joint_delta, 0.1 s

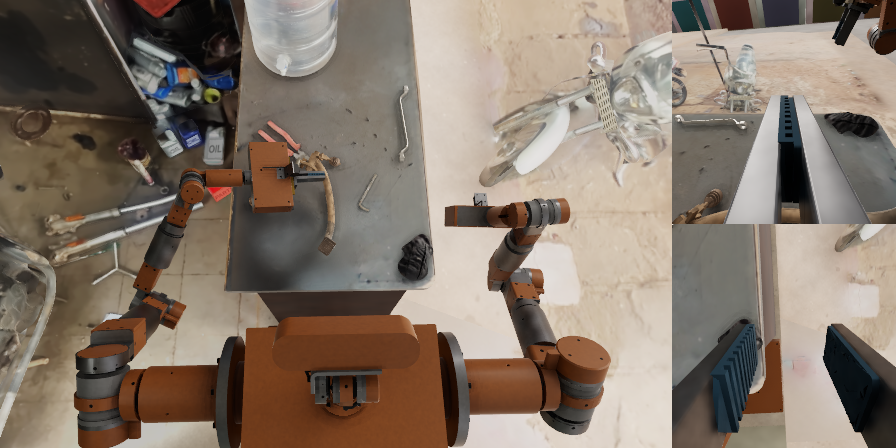R joints 137 -82 -88 -125 12 152 7, 380 -323 209, 34 -1 -94, -5 -100 0, 37. L joints -112 -82 118 -110 -72 65 46, 481 36 244, 12 -96 -24, -99 -11 -8, 0. Camera -9 14 1246, 34 -2 -94, -2 -100 1

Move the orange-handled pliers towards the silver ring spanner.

R500500500500500500500499 L458508518482562520436500
